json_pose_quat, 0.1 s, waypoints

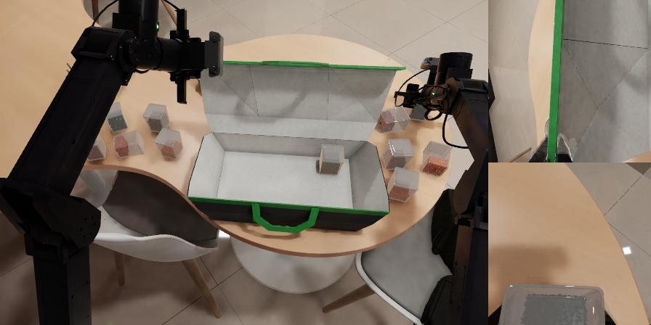R 655 -448 52, 66 -18 -73, -25 -97 1, 50. L 563 103 267, 58 -55 -59, -68 6 -73, 5. Camera 0 -1 704, 57 4 -82, 2 -100 -4
{"right": {"position": [0.655, -0.448, 0.052], "rotation": [0.050, 0.923, -0.116, 0.363], "gripper": 0.050}, "left": {"position": [0.563, 0.103, 0.267], "rotation": [0.083, -0.523, 0.724, -0.443], "gripper": 0.005}}

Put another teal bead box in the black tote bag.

{"right": {"position": [0.624, -0.437, 0.113], "rotation": [0.041, 0.906, -0.082, 0.413], "gripper": 0.035}, "left": {"rotation": [0.081, -0.523, 0.724, -0.442], "gripper": 0.000}}
